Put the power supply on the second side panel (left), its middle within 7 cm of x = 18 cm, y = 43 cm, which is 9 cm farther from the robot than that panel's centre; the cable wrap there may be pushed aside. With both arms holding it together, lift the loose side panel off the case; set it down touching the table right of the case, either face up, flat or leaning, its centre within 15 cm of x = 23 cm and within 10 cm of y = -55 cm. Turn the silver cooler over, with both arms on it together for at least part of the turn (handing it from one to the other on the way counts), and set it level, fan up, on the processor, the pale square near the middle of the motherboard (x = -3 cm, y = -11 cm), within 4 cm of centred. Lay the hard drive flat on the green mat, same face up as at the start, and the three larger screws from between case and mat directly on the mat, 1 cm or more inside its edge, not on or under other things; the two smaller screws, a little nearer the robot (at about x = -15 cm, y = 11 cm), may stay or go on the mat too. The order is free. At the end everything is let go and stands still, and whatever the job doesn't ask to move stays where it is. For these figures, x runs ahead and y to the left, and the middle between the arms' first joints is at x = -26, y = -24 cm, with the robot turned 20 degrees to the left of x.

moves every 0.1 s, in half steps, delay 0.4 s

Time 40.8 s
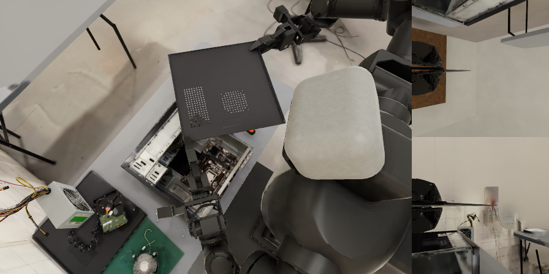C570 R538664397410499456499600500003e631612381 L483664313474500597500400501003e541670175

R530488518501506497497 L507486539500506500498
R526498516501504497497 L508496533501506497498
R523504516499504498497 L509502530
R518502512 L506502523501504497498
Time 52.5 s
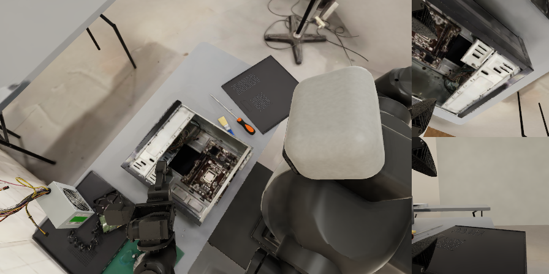C570 R604714376422510562508600494092e664623343 L465691287496577564492436576093e498653167

L423632273442496497500e496458473
L438610263444496493500e494458477
L455578281451496493500e495462482
L473550320459496494500e495470486
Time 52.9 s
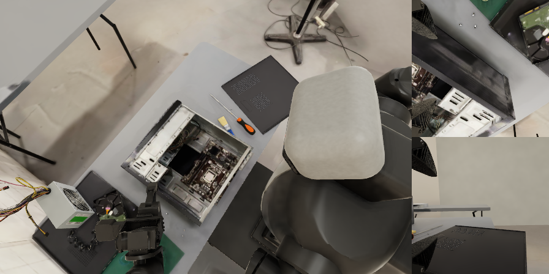C570 R604714376422510562508600494092e664623343 L454711265495590543491457590093e498649164

L486526385475498495500e497480492
L494508453489498498500e498492497
L496502488
hold
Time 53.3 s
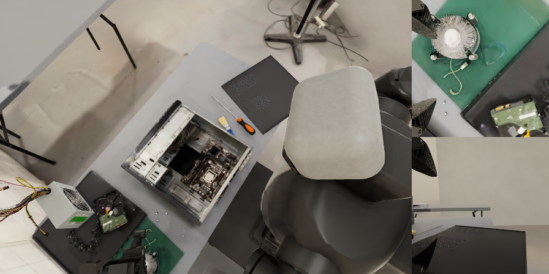C570 R604714376422510562508600494092e664623343 L443731221499600508489492599093e497642160

hold
hold
hold
L498512497
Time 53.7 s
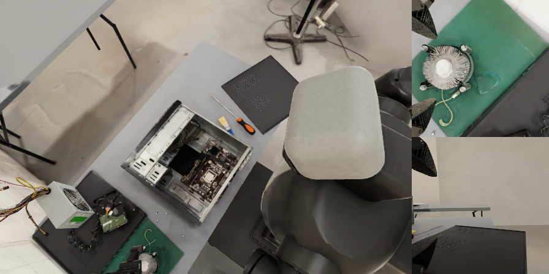C570 R604714376422510562508600494092e664623343 L442733211500600500488500599093e497640159

L498522494
L501520494
L503522498
L503528501
L503532501
L503532501
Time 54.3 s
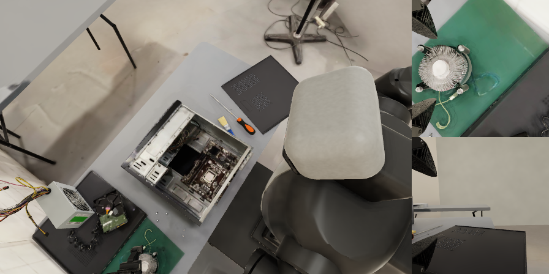C570 R604714376422510562508600494092e664623343 L441735210500600499488501599093e496640160

L501522502
L504518502
L501518502
L503514501502500499482
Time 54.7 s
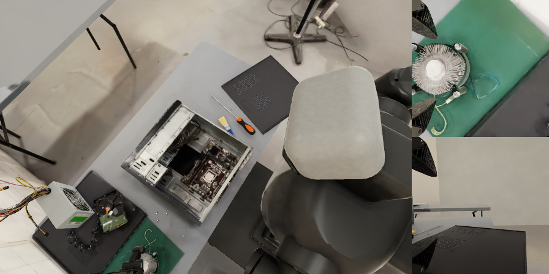C570 R604714376422510562508600494092e664623343 L441741210500600499488501599093e496642161

L503504501502500499482
L500494500500500500484
L500488500500500500491
L498466501501500502460
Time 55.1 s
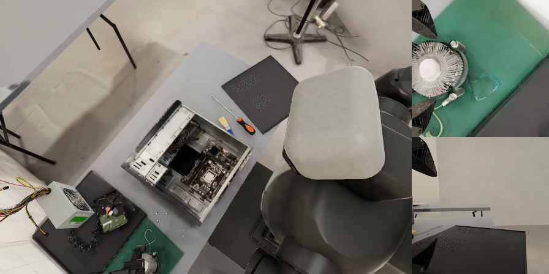C570 R604714376422510562508600494092e664623343 L441744210500600500488500599092e496644162

L497448499501500502460
L509426528515506497460
L523412557530512494490
L525404568537514494490
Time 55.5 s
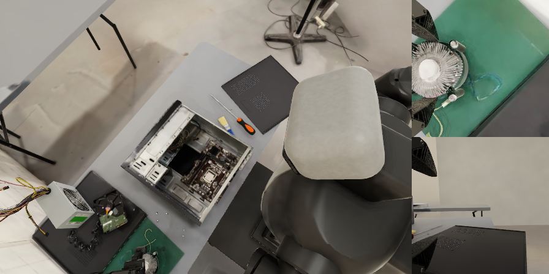C570 R604714376422510562508600494092e664623343 L442743210501600500488500599085e496643162

L525404568537512494490
L525404568536512492490
L528404568538514491490
L527406567537514494490
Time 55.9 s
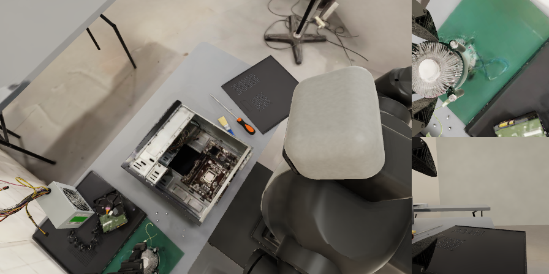C570 R604714376422510562508600494092e664623343 L446728218505599514493486599085e497639158

L526406565537512494490
L528404568538512491490
L528406568536514492490e480470499
L513444540520508498490e486476497
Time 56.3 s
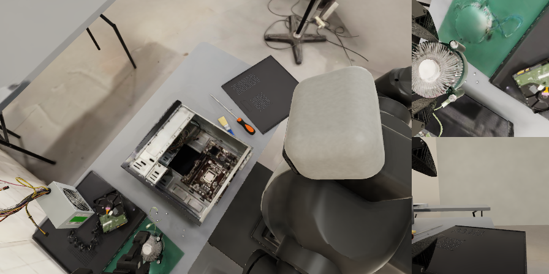C570 R604714376422510562508600494092e664623343 L452708232514591539501460592085e498636157

L503484508
hold
hold
hold
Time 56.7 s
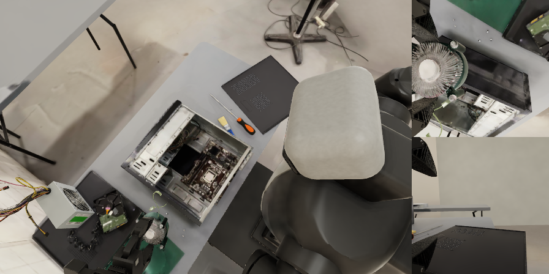C570 R604714376422510562508600494092e664623343 L458690246522578559505439579085e496633157

L501498504503500498490e500502500
L502500513506498498490e499506503
L501504526512498499490e501514504
L501504540519498499490e500522510
L505504553525500497490e496530515
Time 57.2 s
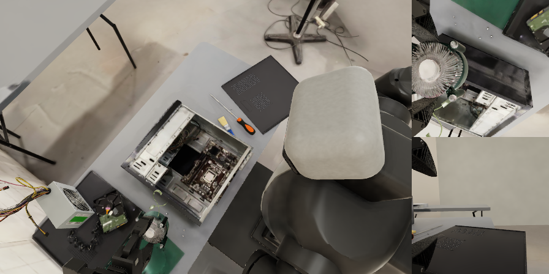C570 R604714376422510562508600494092e664623343 L458689246523577560506438578085e496633157

L507504563527500496490e494534519
L511502572531502496490e492538523
L517498581535504495490e489540530
L522494585535506495490e487542534
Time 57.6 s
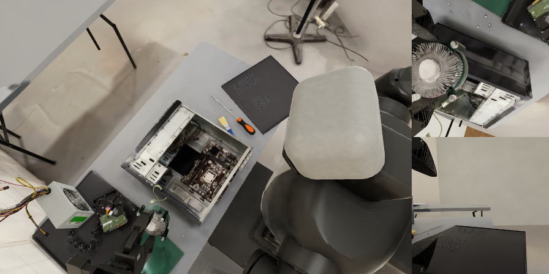C570 R604714376422510562508600494092e664623343 L458690252522570567505430571085e496636158

L528486590537508494490e483542539
L537480591537512494490e477540545
L541478588536516492490e474538550
L545474583534518493490e470532552
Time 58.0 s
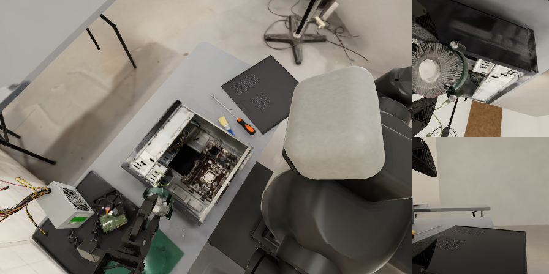C570 R604714376422510562508600494092e664623343 L461690267525553581504416554085e494643163

L548472576532518493490e472526551
L552470568530520494490e472522551
L551472557525520495490e471518549
L547472547523520494490e473512545
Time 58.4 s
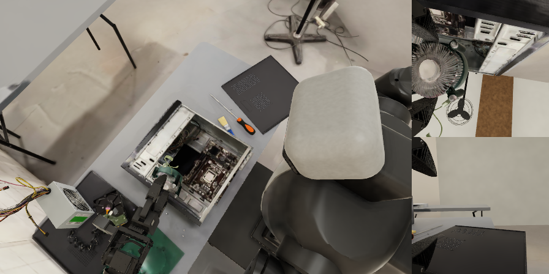C570 R604714376422510562508600494092e664623343 L468686285535529589504405530085e490651171

L541476538518518495490e475508541
L533482531514514495490e479504534
L524486520511510498490e485502525
L515492511504506499490e491500516
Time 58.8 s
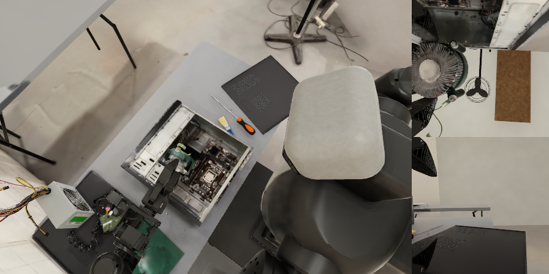C570 R604714376422510562508600494092e664623343 L478681297548509587502400509085e484655181

L506494505e496500508
hold
hold
hold
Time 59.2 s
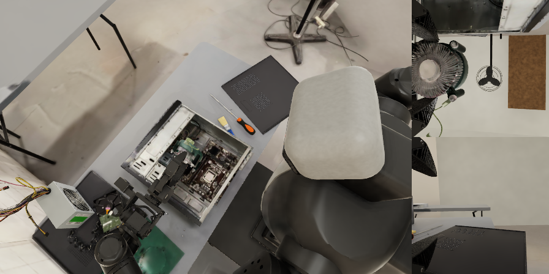C570 R604714376422510562508600494092e664623343 L484678302555501583500400501085e481656187

hold
hold
R494500499501498502500e499504498
R474500494502494503500e497510499
R448498488503488508500e496520501
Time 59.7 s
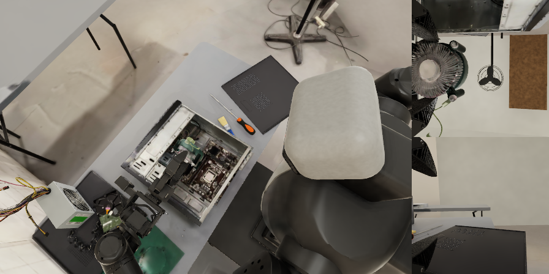C570 R604714376422510562508600494092e664623343 L485677303556501583500400500085e481656187

R423492480503484515500e493528500
R400486475505478518500e489536502
R380480467508472519500e486542505
R364470458510468522500e480548506
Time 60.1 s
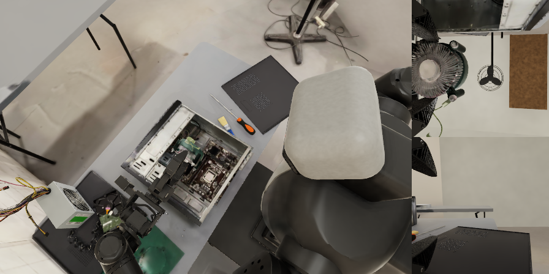C570 R600714375420508559506600495092e663625343 L485677303556500583500400500085e481656187

R355458449514464524500e475554510
R349450439518460526500e469558514
R346440432524458527500e461560517
R348432425528458527500e454560522
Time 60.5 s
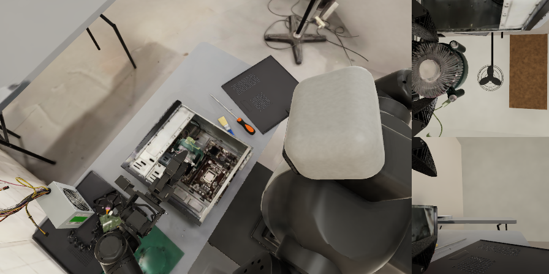C570 R579711368410496543495600500092e661632344 L485677303556500583500400500085e481656187

R355426418534456528500e449558525
R365424411540456526500e443554530
R377426410545458527500e438548533
R389428406550460526500e433544537
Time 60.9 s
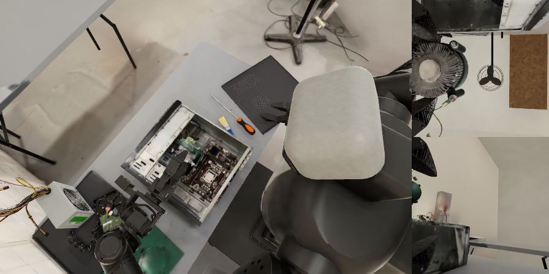C570 R549701354404476512477597511092e654643347 L485677303556500583500400500085e481656187

R401434410554464526500e430536539
R414440414557466526500e428528540
R422450423557470526500e426520541
R429458432557476526500e426514541
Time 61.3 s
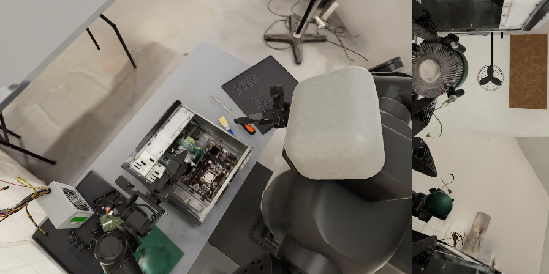C570 R523687335411463472455585528092e643652353 L485677303556500583500400500085e481656187

R436466442557480526500e430506539
R441472453556482525500e433500537
R446476464553486524500e437494536
R450478474548490523500e444490531
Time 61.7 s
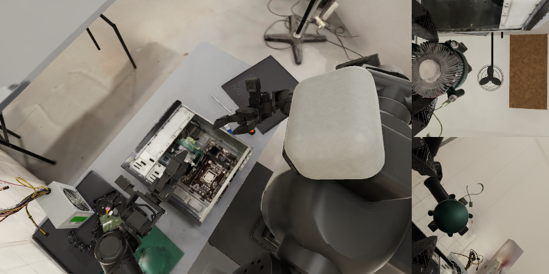C570 R507678318428468439434560546092e629657361 L485677303556500583500400500085e481656187

R458484481542492522500e451488527
R462486487535494519500e457488522
R468488493527496515500e466488518
R477490494521498510500e477490513
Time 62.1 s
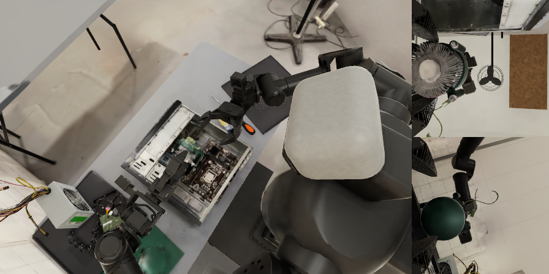C570 R496674309440486422421527556092e616657368 L485677303556500583500400500085e481656187

R487494495512498506500e487494506
R495494496505500504500e494498502
hold
hold
